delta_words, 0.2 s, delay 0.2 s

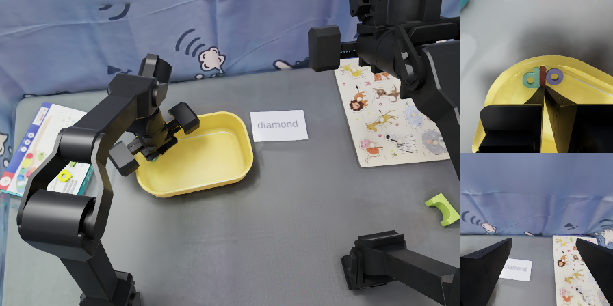R 208 501 416, -10 66 74, 99 -2 16, 85. L -142 758 312, 0 100 0, 79 0 61, 1. Camera 784, 1 93 38, 100 -1 0

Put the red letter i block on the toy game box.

R right 0 tipaway 0 L right 1 down 7 near 2 tipaway 0 open 15
